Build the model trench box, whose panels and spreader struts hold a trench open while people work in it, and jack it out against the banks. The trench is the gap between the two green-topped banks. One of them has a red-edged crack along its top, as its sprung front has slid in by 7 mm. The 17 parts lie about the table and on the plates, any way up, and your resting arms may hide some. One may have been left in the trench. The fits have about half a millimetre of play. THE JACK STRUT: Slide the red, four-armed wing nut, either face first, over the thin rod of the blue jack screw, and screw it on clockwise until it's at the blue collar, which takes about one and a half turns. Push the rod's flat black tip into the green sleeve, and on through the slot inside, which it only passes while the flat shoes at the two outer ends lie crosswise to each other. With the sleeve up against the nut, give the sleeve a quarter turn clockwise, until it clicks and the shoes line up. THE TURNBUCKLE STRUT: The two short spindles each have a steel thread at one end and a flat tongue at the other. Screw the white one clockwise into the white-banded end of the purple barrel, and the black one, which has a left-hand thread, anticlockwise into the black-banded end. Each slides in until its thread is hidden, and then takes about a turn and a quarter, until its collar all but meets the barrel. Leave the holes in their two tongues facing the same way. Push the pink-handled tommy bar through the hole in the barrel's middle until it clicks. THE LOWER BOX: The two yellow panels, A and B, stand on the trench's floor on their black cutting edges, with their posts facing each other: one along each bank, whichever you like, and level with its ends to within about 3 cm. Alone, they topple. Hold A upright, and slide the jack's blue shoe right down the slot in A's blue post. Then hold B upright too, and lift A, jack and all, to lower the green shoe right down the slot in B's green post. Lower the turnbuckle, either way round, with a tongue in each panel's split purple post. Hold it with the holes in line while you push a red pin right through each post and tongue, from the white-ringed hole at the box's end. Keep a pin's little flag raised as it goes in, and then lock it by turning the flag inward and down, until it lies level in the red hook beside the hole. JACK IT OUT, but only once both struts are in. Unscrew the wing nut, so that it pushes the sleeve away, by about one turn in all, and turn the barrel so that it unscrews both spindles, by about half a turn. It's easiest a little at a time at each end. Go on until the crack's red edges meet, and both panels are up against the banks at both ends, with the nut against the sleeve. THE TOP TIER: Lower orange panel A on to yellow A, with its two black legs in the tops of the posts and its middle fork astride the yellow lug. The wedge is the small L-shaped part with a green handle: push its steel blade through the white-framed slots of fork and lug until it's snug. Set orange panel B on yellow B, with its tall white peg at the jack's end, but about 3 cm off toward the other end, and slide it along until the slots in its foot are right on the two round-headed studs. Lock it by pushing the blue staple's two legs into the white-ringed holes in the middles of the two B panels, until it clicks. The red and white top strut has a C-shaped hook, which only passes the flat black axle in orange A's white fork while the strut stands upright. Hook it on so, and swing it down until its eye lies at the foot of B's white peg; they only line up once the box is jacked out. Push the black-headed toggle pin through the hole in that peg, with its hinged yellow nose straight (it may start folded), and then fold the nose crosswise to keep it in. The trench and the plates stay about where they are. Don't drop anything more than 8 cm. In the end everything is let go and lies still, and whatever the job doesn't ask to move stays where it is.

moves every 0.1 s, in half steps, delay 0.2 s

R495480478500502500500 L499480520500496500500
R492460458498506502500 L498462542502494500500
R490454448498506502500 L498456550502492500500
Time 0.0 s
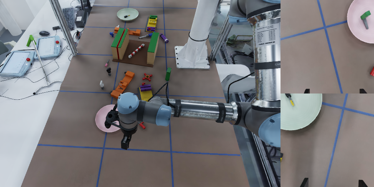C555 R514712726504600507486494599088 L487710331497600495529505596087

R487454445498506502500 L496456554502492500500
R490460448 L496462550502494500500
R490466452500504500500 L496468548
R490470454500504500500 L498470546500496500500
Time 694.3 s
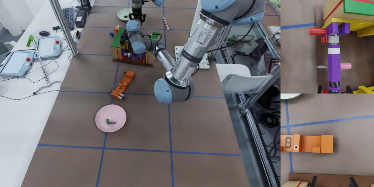C555 R495722592503599515598500480061 L493728509504595531523469592046

R500522540506500498500 L495492476502502510500
R500526538506500500500 L495492470501502512500
R500530538506500500500 L494492464501502514500
R500532538506498500500 L494492460501502516500
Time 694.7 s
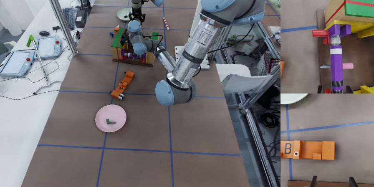C555 R495724596503599517598500480061 L493727507501595532524469592046

R502534538506498498500 L496494458501502516500
R502536538508498498500 L494494458501502516500
R502536538508498498500 L494492458501502516500
R501530532506500498500 L496494464503502514500
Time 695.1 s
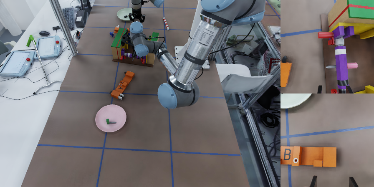C555 R494727601504598519598500480061 L492726503496595532527470592046

R501530528 L496496462503502514500
R503530524504500500500 L496498460501502514500
R503530522 L496498456501502514500
R503532520504498500500 L496498454501500514500
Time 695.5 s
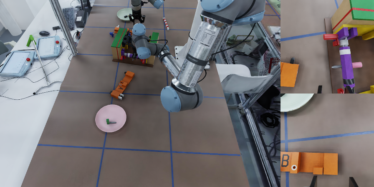C555 R494731605504597522598500480061 L492726498490594533529471591046

R503532520506498498500 L496500452501500516500
R503532520 L494500450501502516500
R503530520 L494500452501502516500
R503524514 L494500452501502514500
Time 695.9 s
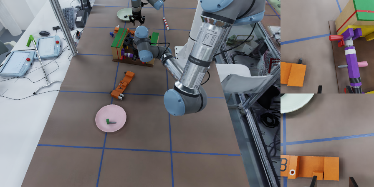C555 R494734607504597523598500481061 L491725493485593533531473591046

R502516510 L496502452501502514500
R502510506 L496504450501502514500
R502508504 L496504450501502514500
R502506502 L494506450501502516500
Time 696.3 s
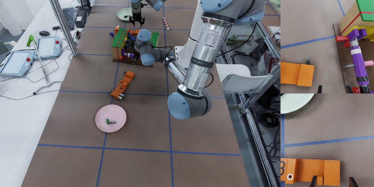C555 R495737609505597525598500481061 L491725487479592534534474591046

R502504502 L494506450501502516500
L494504452501500514500
L494506452499500514500
L494508452499500514500
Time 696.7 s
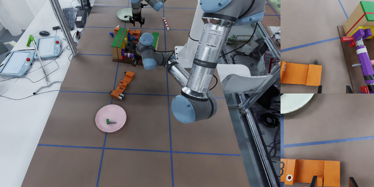C555 R495738610505597525598500481061 L490726480473590534536477590046

L494508452499502514500
L494510452499502516500
L494510452499502516500
L494510452501502516500
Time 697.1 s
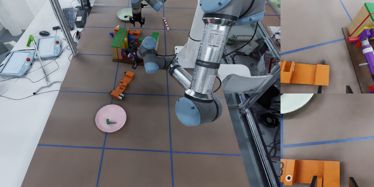C555 R495738610505597525598500481061 L489727475468589534538479590046

L494510454501502514500
L494512454501502514500
L492514452499500514500
L490518452499500516500
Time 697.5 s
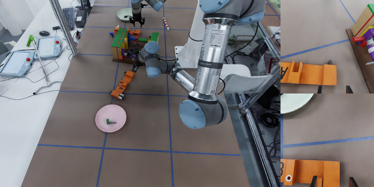C555 R495738610505597525598500481061 L488728469463586534540482590046

L490520450499500516500
L490520452499500516500
L490520450499500516500
L490520452499502516500
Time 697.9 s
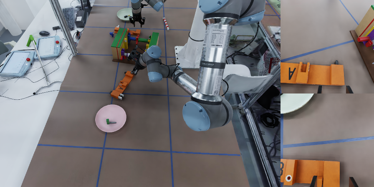C555 R495738610505597525598500481061 L487730464458584534541484590046

L490522454497502516500
L488522457497502516500
L488524461497500516500
L488524463497500516500
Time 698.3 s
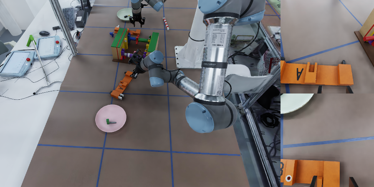C555 R495738610505597525598500481061 L486732459453581534543487590046

L488522466499500514500
L489522468499500512500
L489520472499500512500
L491518474498500510500
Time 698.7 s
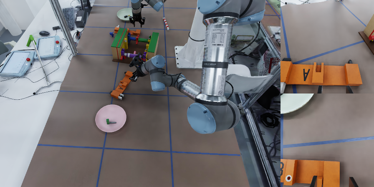C555 R495738610505597525598500481061 L485734455447578533544491590046

L491516476498500510500
L493514480498500508500
L493514482498500508500
L493514484498500508500
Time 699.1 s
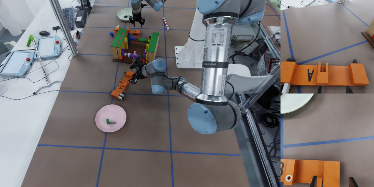C555 R495738610505597525598500481061 L484736452444576533544494589046

L493514486498500506500
L493512488498500506500
L493512488498500506500
L494512490
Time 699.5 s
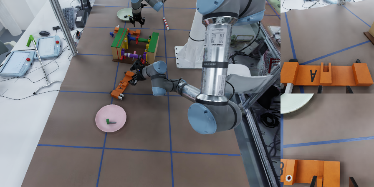C555 R495738610505597525598500481061 L483738450441574533544496589046

L494510490
L494510492498500504500
L496508492
L496508494498500504500
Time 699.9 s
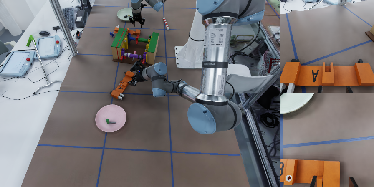C555 R495738610505597525598500481061 L482739449440573532545497589046

L496508494
L496508494500500504500
L496508494
L496508494500500504500
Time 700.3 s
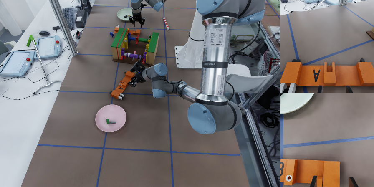C555 R495738610505597525598500481061 L482740449439573532545498589046

L496508496
L494508496498500506500
L494508496
L496506496
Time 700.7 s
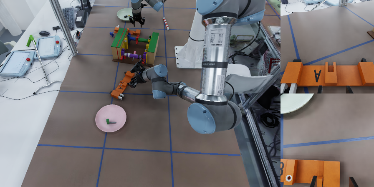C555 R495738610505597525598500481061 L481741448438571532545499589046

L496504496
L498502498
hold
hold
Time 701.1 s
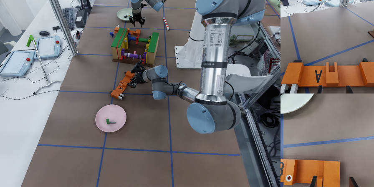C555 R495738610505597525598500481061 L481741448437571532545500589046

hold
R500512504 L492510502
R500524506 L484518507
R502534510 L478524511
R505540512 L474526511
R505542512 L472526511
R504536510 L476522509
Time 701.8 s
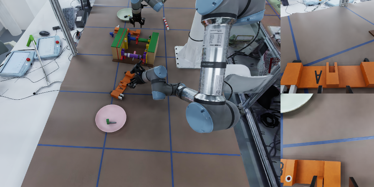C555 R495740610505597525598500481061 L480743448436570532545500589046

R504534510 L478520509
R504532510 L480518509
R504530510 L482518509
R504528510 L482516507
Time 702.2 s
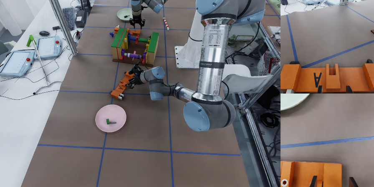C555 R495744611505597525598500481061 L477746450436570532545500589046

R502526510 L482516507
R502524508 L484514505
R502524508 L486512505
R504522506 L486512505
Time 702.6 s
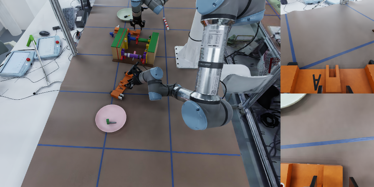C555 R495747612505597525598500481061 L475749451436570532545500589046

R504518506 L490508502
R504516506 L490508502
R502514506 L490506502
R502514506 L490506502
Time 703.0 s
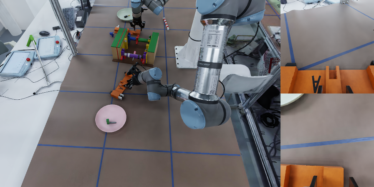C555 R495749612505597525598500481061 L474750451436570532545500589046

R502514506 L490506502
R502514506 L492506502
R504514504 L492504502
R504512504 L492504502
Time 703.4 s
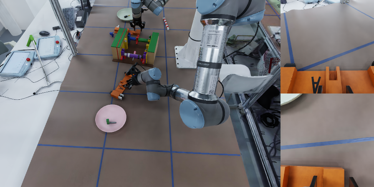C555 R495750613505597525598500481061 L473751452436570532545500589046

R504512504 L492504502
R502510504 L494502500
R502510504 L494504500
R502510504 L494504500
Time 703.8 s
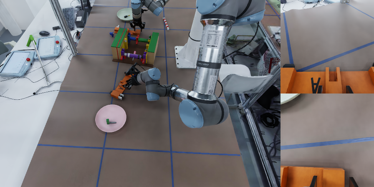C555 R495752613505597525598500481061 L472752452436570532545500589046

R502510506 L494504500
R504512506 L494504500
R504510504 L494502500
R504510504 L494502500
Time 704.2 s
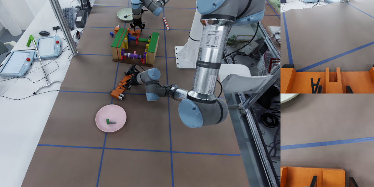C555 R495752613505597525598500481061 L472753452436570532545500589046

R502510504 L494502500
R502508504 L496502500
R502506504
R502506504502500500460 L498500500500500500460
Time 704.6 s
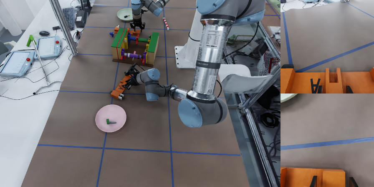C555 R495753614505597525598500481061 L471753453436570532545500589046

R502504504502500500460 L498498500500500500460
R502504502502500500460 L498498500500500500460
R502502502
R502502502500500500460 L498498498500500500462
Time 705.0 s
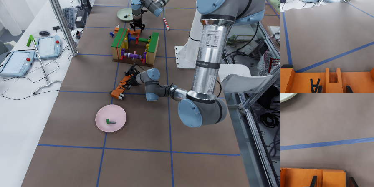C555 R495754614505597525598500481055 L471753453436570532545500589042

R502500500500500500460 L498500498500500500469
R502500500500500500460 L498500498500500500469
R502500500500500500460 L500500500500500500469
hold
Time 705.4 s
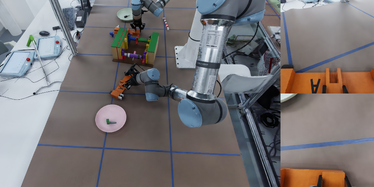C555 R495754614505597525598500481041 L471753453436570532545500589031

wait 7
R502490500 L500490500
R502480500 L500480500
R502452500 L500452500
R500426498 L500428498
R496432498 L498424502494506504490
R496448500 L498430508486514507490
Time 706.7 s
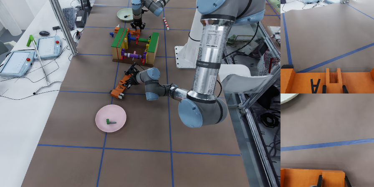C555 R496753614505596526598500481041 L471752453436570532545500589031

R496466498 L499440514480520509490
R498480498 L499448518474524511490
R498488498 L499454522473526513490
R498492496 L499464518478520511490
